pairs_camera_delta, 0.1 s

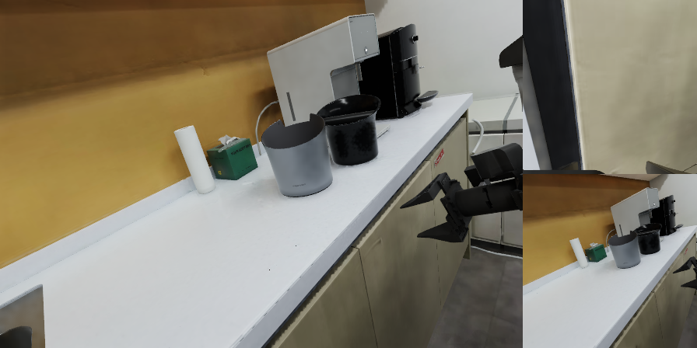R 357 109 596, -49 30 82, 51 86 -1, 74. Camera 279, -28 -91 -32

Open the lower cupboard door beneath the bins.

position x=-2 y=+0 z=+3 rotation rx=+0.5 ry=-0.3 rz=+0.0
